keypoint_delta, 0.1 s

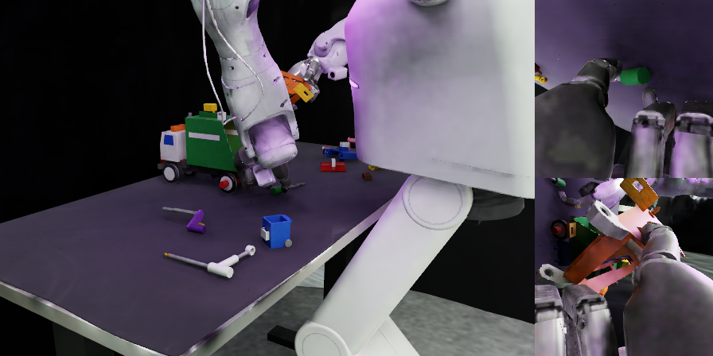R 79 124 1345, -10 37 -92, 67 -66 -34, 82, tips -50 -49 202, -52 -147 200, -18 -75 99, 1 -78 91, 19 -87 80. L 19 321 1103, 31 89 34, -73 0 68, 36, tips -46 73 198, -44 118 198, -17 75 101, 3 76 93, 21 82 84. Camera 338, 0 26 97, 100 0 0

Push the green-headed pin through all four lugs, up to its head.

R500500500528473486472528514t500500500i500500500 L501502501497501504504501497t500501500i500500500
